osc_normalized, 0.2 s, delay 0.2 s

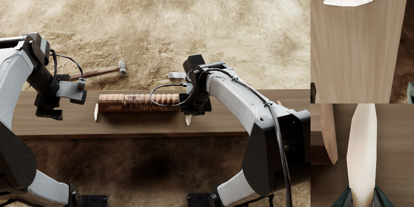R 300 -154 401, 3 3 -100, 2 -100 -3, 23. L 301 282 465, 0 -2 -100, -100 -1 0, 96. Camera 2 1 1015, 48 -4 -88, -2 -100 4

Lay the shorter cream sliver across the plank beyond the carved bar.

[0.005, 0.001, 0.005, 0.000, 0.000, 0.000, 1.00, -0.003, 0.001, 0.002, 0.000, 0.000, 0.000, -0.95]
